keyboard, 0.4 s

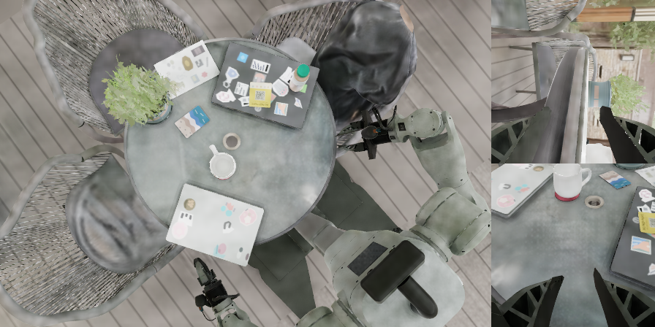R 300 1042 134, -73 67 -10, -13 0 99, 35. L -176 1211 -289, -52 17 83, -9 -99 14, 49. Camera 1230, 0 100 6, 100 0 0

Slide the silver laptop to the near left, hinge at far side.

L> a68 w35 k1 e13 l1
